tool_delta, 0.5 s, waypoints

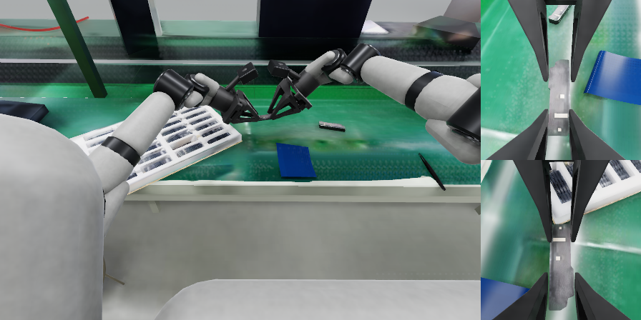R 92 376 548, -68 72 -14, -20 0 98, 23. L 41 378 538, 80 57 16, 20 0 -98, 18. Base. Camera 457, 0 72 70, 100 -1 0

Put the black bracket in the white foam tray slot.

R499497498501500500512 L500499493501500501496 B500500500
